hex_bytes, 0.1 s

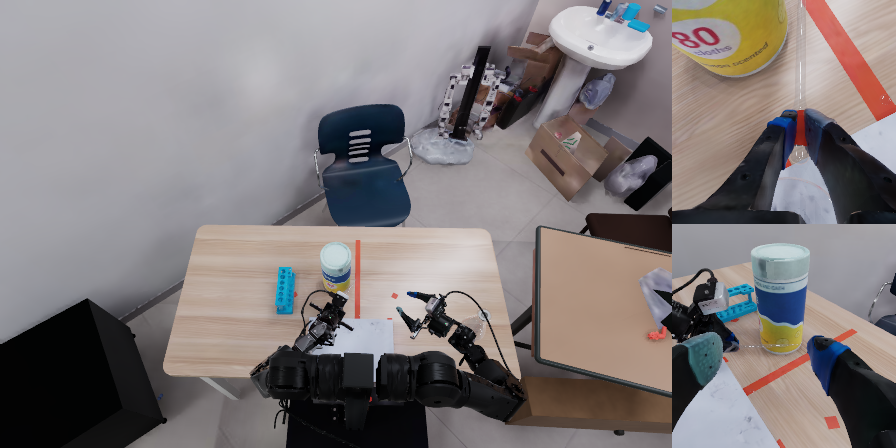R 186 1139 452, -79 6 61, 62 0 79, 56. L -22 1309 501, 27 68 68, 85 15 -50, 4. Camera 1369, -2 84 54, 100 2 0

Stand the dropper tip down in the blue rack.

80080080080080080063B7F67BC79E81E7D98DDFFF
